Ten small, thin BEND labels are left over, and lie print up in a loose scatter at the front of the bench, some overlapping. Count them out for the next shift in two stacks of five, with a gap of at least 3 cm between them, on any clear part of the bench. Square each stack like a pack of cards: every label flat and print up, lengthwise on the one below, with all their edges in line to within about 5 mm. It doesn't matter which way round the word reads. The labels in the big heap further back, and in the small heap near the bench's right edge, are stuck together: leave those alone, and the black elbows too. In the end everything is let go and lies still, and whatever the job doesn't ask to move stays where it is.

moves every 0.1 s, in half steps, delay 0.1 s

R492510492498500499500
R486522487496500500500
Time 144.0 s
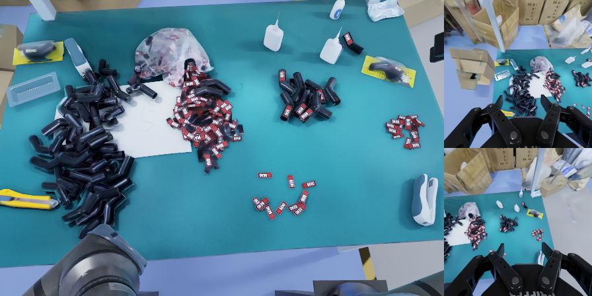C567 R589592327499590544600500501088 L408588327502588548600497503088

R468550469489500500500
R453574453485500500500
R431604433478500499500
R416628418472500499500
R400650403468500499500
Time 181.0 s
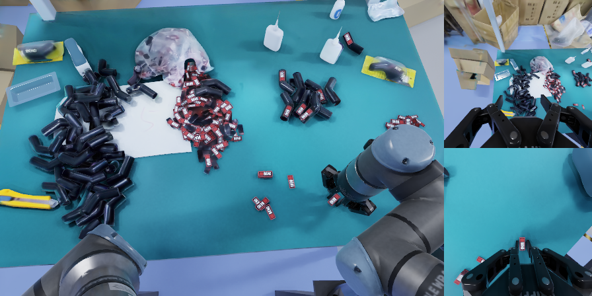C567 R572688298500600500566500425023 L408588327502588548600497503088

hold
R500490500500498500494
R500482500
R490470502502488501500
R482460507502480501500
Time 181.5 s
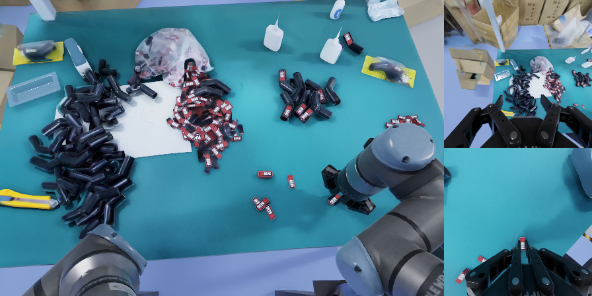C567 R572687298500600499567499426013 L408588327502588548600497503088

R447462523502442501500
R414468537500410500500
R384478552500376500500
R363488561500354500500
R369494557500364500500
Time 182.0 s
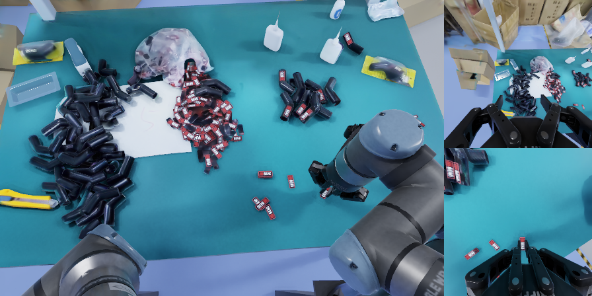C567 R563682302500600500587500452013 L408588327502588548600497503088

R383498550500378500500
R416500534500414500500
R447502521500446500500
R471502512500470500500
R485500504500486500500
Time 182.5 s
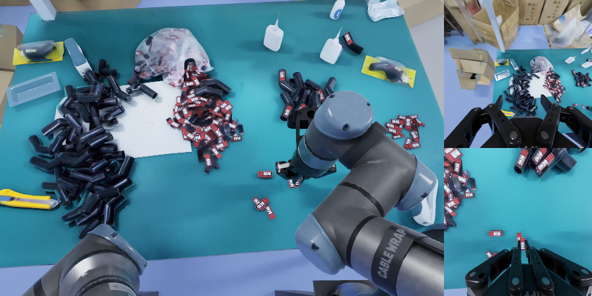C567 R548682308500600500600500505013 L408588327502588548600497503088

R492500503500492500500
R496500500
hold
hold
hold
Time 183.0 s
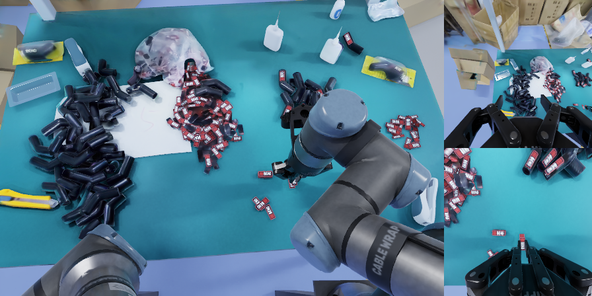C567 R546682309500600500599500511013 L408588327502588548600497503088

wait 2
R503510499
R503520499
R503528499
R503534499
R503530499
R503526499
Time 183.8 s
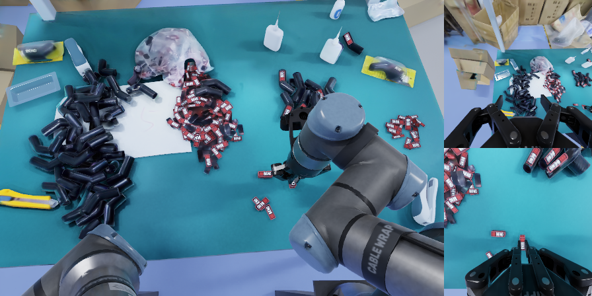C567 R546685309500600500599500511013 L408588327502588548600497503088

R503518499500502500509
R503512499500502500509
R501508498500502500509
R501504498500502500509
R501502498500500500506
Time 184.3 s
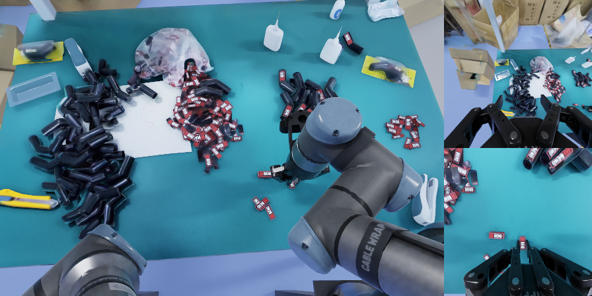C567 R546687309500600500599500510020 L408588327502588548600497503088

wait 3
R500492500
R499484502
R488472493500488500500
R474462484500476500500
R435466455500440500522
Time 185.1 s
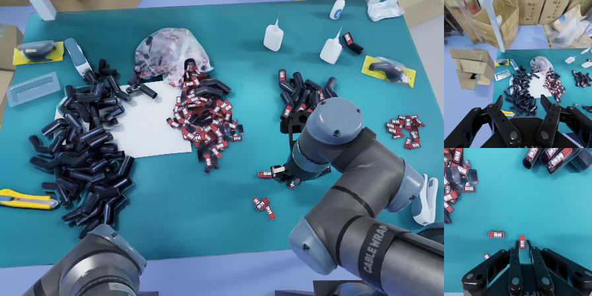C567 R546686308500600500599500512022 L408588327502588548600497503088

R398472428500408500522
R386482416500396500522
R385490414500394500522
R415496433500420500514
R445498457500446500500
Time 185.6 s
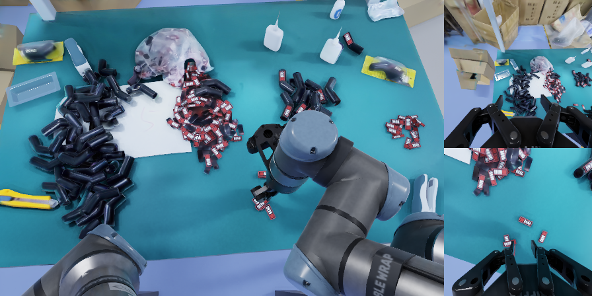C567 R533682299500600500586500551044 L408588327502588548600497503088

R469500476500470500500
R486500487500486500500
R493500495500494500500
R497498497
hold
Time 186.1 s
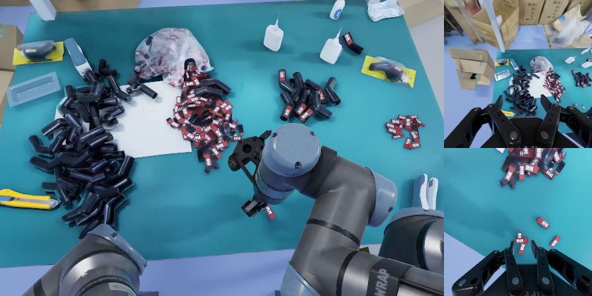C567 R528682295500600500576500566044 L408588327502588548600497503088

hold
hold
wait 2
R499510502
R499518502
R499526502
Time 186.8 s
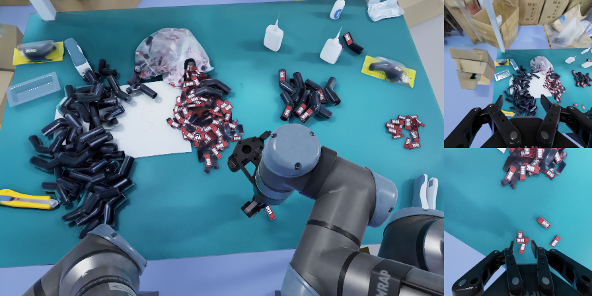C567 R527682294500600500575500566044 L408588327502588548600497503088

R502532501
R502530501
R502526501
R500520500
R500516500
